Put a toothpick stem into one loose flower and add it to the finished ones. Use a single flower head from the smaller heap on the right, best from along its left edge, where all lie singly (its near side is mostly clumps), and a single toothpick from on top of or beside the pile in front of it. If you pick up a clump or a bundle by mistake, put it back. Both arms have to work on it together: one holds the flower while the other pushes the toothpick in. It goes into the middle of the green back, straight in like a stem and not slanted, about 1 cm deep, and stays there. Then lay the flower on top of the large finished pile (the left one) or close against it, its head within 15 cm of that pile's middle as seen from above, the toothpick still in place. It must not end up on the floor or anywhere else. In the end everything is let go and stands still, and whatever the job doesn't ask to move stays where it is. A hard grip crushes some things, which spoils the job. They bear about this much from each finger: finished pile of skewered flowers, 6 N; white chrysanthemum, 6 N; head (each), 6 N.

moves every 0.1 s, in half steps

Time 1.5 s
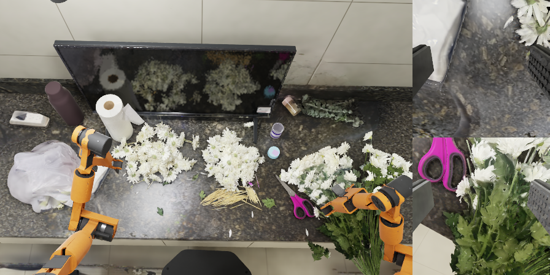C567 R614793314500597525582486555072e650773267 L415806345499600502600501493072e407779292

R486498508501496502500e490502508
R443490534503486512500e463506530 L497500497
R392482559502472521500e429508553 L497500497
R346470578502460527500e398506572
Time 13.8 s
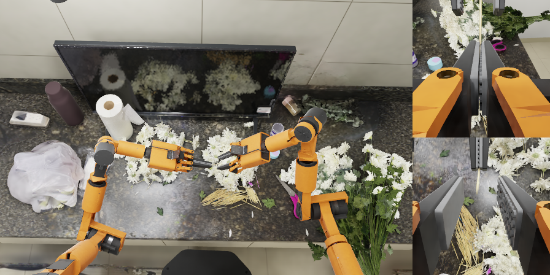C567 R517762337442581505508500600027e584760298 L509768337594533492491500400000e413785284

R497498497500500500493
R497498497500500500493
R499500498500500500493
R500500500500500500493
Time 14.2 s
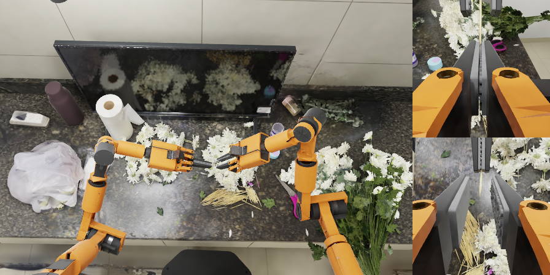C567 R517762336442581505508500600017e584760298 L509768337594533492491500400000e413785284

R500500500500500500493
R500500500500500500494
R500500500500500500495
R500500500500500500495
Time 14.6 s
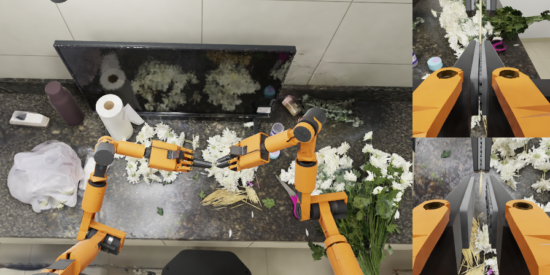C567 R517762336442581505508500600007e584760298 L509768337594533492491500400000e413785284

R500500500500500500495
R500500500500500500495
hold
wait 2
R500500500500500500507 L500500500500500500540
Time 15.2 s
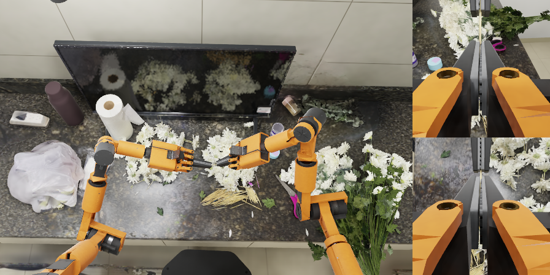C567 R517762336442581505509500600001e584760298 L509768337594533491491500400006e413785284

L500500500500500500540
L500500500500500500540
L500500500500500500528
L500500500500500500516
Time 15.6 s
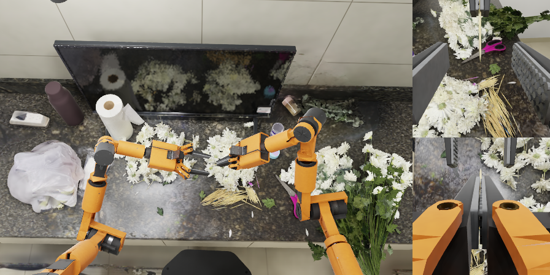C567 R517762336442581505509500600001e584760298 L509768337594533491491500400054e413785284

L500500500500500500507
hold
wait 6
R499490498499498509500e500506496
R498466494498492531500e505518485
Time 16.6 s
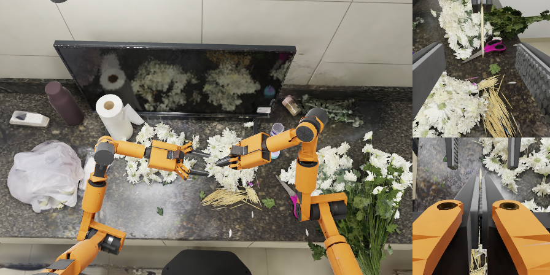C567 R516760336437577503506501600001e584761297 L509768337594533491491500400056e413785284

R506438498494488554500e509532475
R529414508496490571500e511538469
R553410519504498572500e513542464
R565424521506504562500e515536468
